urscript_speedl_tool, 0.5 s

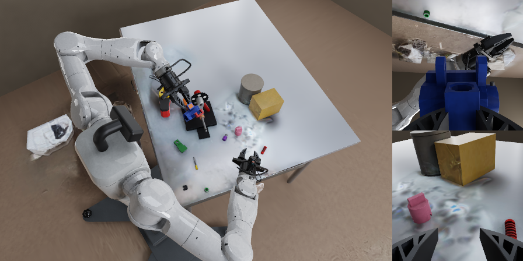R 257 1121 529, 25 32 91, 95 11 -30, 39. L -37 883 637, 57 50 -65, 74 4 68, 25. Camera 1199, 0 86 51, 100 0 0

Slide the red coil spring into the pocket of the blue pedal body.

speedl(in_tool([-0.025, 0.046, 0.020, -0.20, -0.13, 0.01]), a=5) # right
rq_move(147) # right
speedl(in_tool([0.000, 0.000, 0.000, 0.00, 0.00, 0.00]), a=5) # left
rq_move(255) # left
